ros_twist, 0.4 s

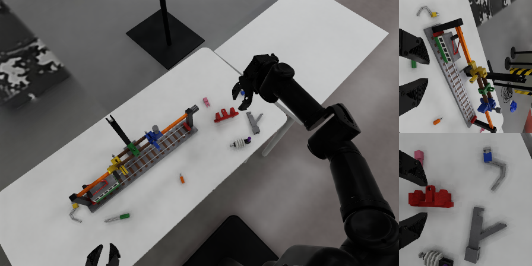R 519 -486 108, 10 24 -97, -92 39 0, 44. L 405 226 269, 67 -49 -56, -59 -81 0, 21. Camera 242 6 1053, 28 -27 -92, -69 -72 0

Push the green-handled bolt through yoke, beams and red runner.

right_twist: {linear: {x: 0.001, y: 0.001, z: -0.020}, angular: {x: 0.01, y: 0.03, z: -0.01}}
right_gripper: {position: 0.045}
left_twist: {linear: {x: 0.000, y: 0.000, z: 0.000}, angular: {x: 0.00, y: 0.00, z: 0.00}}
left_gripper: {position: 0.022}
